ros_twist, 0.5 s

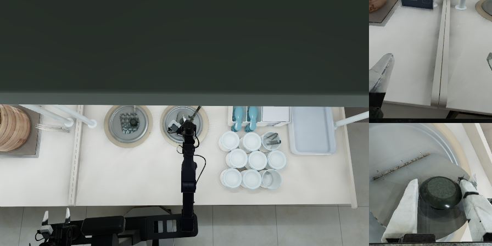R 574 -345 236, 77 17 -62, 57 -61 54, 44. L 130 335 316, 99 3 -16, 3 -100 1, 101. Camera 272 -335 1618, 20 -2 -98, -8 -100 0

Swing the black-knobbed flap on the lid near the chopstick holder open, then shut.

right_twist: {linear: {x: -0.009, y: -0.043, z: -0.050}, angular: {x: 0.63, y: 0.12, z: -0.15}}
right_gripper: {position: 0.034}
left_twist: {linear: {x: 0.000, y: 0.000, z: 0.000}, angular: {x: 0.00, y: 0.00, z: 0.00}}
left_gripper: {position: 0.101}
